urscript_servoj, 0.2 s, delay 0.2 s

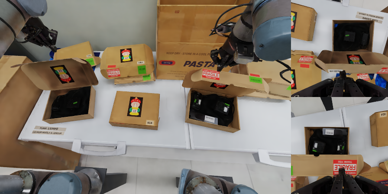R joints 77 -100 101 -98 -89 -2, 470 -273 330, 13 -3 -99, 18 98 0, 0. L joints 91 -88 85 -94 -89 -9, 535 454 366, 13 2 -99, -18 98 0, 0. Camera 79 -4 750, 49 6 -87, 6 -100 -4
servoj([1.3490, -1.7428, 1.7670, -1.7154, -1.5620, -0.0284]) # right
rq_move(254) # right
servoj([1.5914, -1.5369, 1.4901, -1.6433, -1.5489, -0.1525]) # left
rq_move(255) # left

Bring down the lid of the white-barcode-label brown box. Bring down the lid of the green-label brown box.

servoj([1.3464, -1.6904, 1.6851, -1.6872, -1.5607, -0.0310]) # right
rq_move(255) # right
servoj([1.6034, -1.4788, 1.3918, -1.6033, -1.5515, -0.1405]) # left
